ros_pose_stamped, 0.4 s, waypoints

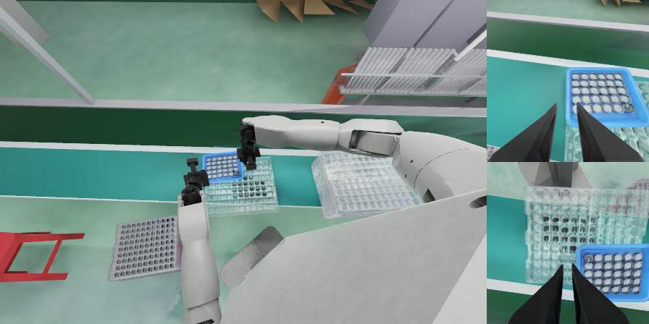R 448 -225 147, -29 17 -94, 53 85 0, 14. L 574 -23 138, 65 -40 -65, -52 -85 0, 32. Base. Head -38 63. Camera 185 10 900, 35 -27 -90, -62 -78 -1
right_pose: {position: {x: 0.4479, y: -0.2252, z: 0.1468}, orientation: {x: -0.270, y: -0.948, z: -0.044, w: 0.164}}
right_gripper: {position: 0.0135}
left_pose: {position: {x: 0.5741, y: -0.0230, z: 0.1380}, orientation: {x: 0.874, y: -0.244, z: 0.404, w: 0.115}}
left_gripper: {position: 0.0320}
base: {forward: 0.0000, left: 0.0000, turn_left: 0.000}
head: {pan: -0.660, tilt: 1.103}

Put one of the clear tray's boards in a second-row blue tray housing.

right_pose: {position: {x: 0.4349, y: -0.2210, z: 0.1378}, orientation: {x: -0.261, y: -0.948, z: -0.040, w: 0.176}}
right_gripper: {position: 0.0144}
left_pose: {position: {x: 0.5747, y: -0.0242, z: 0.1382}, orientation: {x: 0.873, y: -0.245, z: 0.405, w: 0.116}}
left_gripper: {position: 0.0314}
base: {forward: -0.0002, left: 0.0001, turn_left: -0.001}
